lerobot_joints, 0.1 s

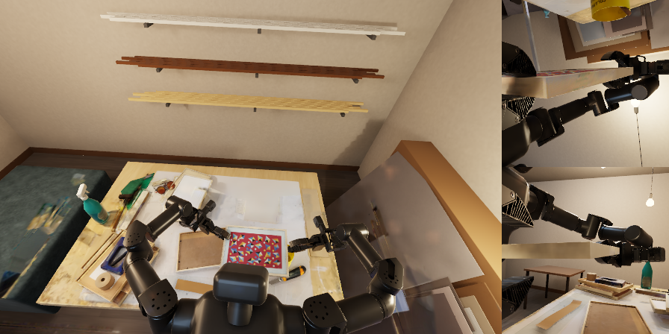R joints -75 -71 82 -87 -96 73 78, 328 -212 264, -22 98 -2, 9 0 -100, 59. L joints -76 47 -80 -77 92 76 -79, 353 84 270, -45 -89 6, -8 11 99, 19. Camera -122 -14 1241, 70 1 -71, 5 -100 4
{"right_j1.pos": -74.6, "right_j2.pos": -71.4, "right_j3.pos": 82.3, "right_j4.pos": -87.1, "right_j5.pos": -95.5, "right_j6.pos": 72.7, "right_j7.pos": 78.1, "right_grip.pos": 56, "left_j1.pos": -75.7, "left_j2.pos": 46.8, "left_j3.pos": -79.5, "left_j4.pos": -77.4, "left_j5.pos": 92.4, "left_j6.pos": 75.8, "left_j7.pos": -78.7, "left_grip.pos": 18}

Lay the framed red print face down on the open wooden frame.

{"right_j1.pos": -74.1, "right_j2.pos": -70.7, "right_j3.pos": 81.7, "right_j4.pos": -89.4, "right_j5.pos": -102.9, "right_j6.pos": 72.2, "right_j7.pos": 69.9, "right_grip.pos": 56, "left_j1.pos": -75.7, "left_j2.pos": 46.8, "left_j3.pos": -79.6, "left_j4.pos": -77.4, "left_j5.pos": 92.4, "left_j6.pos": 75.8, "left_j7.pos": -78.7, "left_grip.pos": 0}
